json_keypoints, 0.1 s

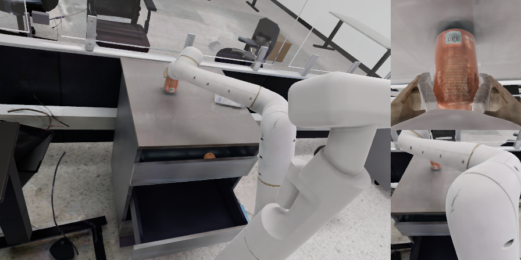R 783 118 86, 72 -12 -68, 16 99 -1, 65. Camera -208 510 700, 65 -41 -64, -29 -91 29
{"arm": {"points": [696.5, 132.4, 167.5, 776.2, 75.6, 86.0, 790.0, 159.9, 85.5]}}

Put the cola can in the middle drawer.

{"arm": {"points": [690.6, 132.2, 178.7, 773.9, 96.0, 97.1, 781.0, 140.1, 97.1]}}
